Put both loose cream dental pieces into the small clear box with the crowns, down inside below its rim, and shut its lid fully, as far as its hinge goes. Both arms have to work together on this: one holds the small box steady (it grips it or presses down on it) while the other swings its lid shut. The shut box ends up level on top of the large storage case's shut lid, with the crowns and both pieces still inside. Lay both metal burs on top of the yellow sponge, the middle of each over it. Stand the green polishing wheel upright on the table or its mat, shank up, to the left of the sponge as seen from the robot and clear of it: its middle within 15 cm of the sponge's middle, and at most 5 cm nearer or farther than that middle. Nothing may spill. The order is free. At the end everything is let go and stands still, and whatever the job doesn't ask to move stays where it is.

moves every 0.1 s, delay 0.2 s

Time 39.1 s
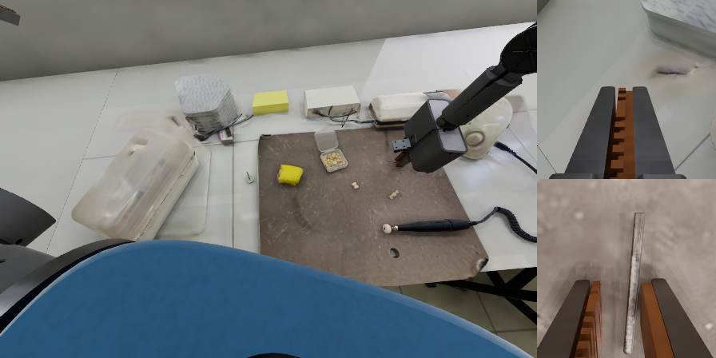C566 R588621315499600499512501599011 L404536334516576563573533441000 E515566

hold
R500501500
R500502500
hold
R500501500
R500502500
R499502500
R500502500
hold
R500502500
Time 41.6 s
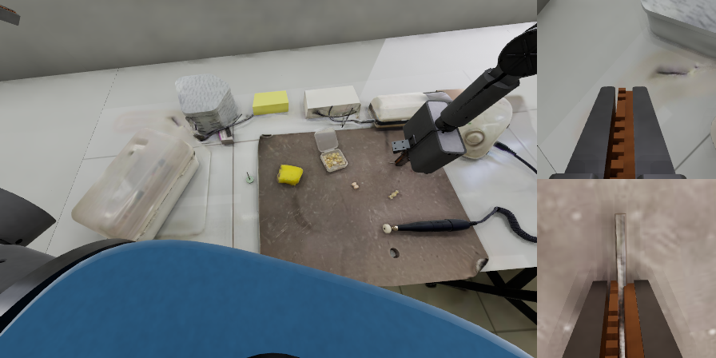C566 R588622315499600500511500599001 L404536334516576563573533441000 E515566

R500495500500500500506
R500489500
R500481500
R500475500
R500472500
R499470500
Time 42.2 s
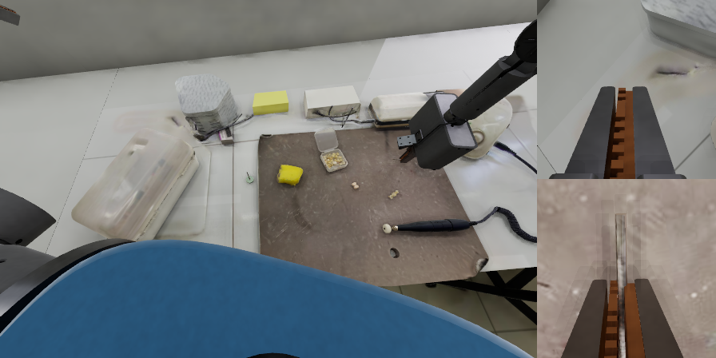C566 R589617315500600500512500599002 L404536334516576563573533441000 E515566

R499476501
R500483501
R500491500
R500498500
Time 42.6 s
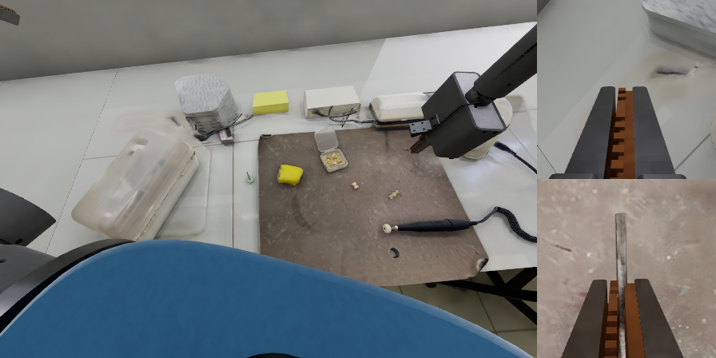C566 R589604315500600500512500599002 L404536334516576563573533441000 E515566

hold
hold
R485502504502494500500
R446507511509479501500
R400511510516463503500
